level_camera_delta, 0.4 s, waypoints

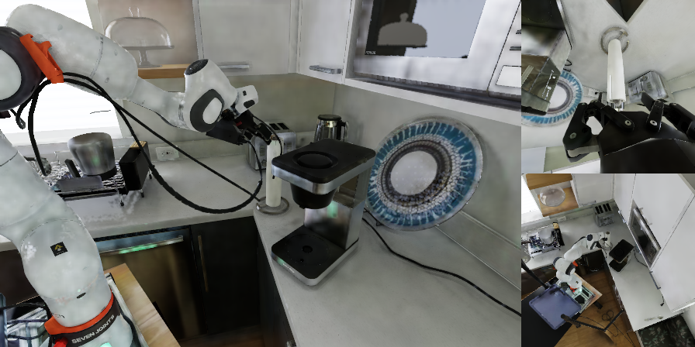R -6 292 860, 45 75 48, -74 1 68, 87. Camera 601, -1 44 90, 100 2 0

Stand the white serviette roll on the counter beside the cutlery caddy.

R556554557502497499499
